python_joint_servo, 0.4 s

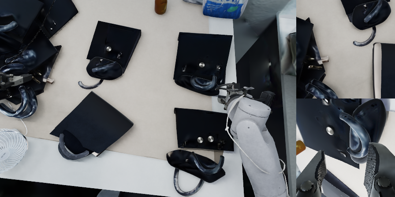R joints -58 -60 66 -102 86 57 -65, 534 -249 161, 62 -3 -78, -78 4 -62, 42. L joints 81 -43 -122 -106 21 -28 -73, 460 434 343, 75 -33 -57, -41 -91 -1, 121. Camera 240 8 909, 29 4 -96, 14 -99 0
right.servo_j([-1.008, -1.039, 1.156, -1.787, 1.505, 0.988, -1.130])
right.gripper.move(0.042)
left.servo_j([1.419, -0.755, -2.123, -1.850, 0.358, -0.497, -1.267])
left.gripper.move(0.121)

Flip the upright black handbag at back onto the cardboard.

right.servo_j([-0.980, -0.875, 1.107, -1.811, 1.565, 0.956, -1.016])
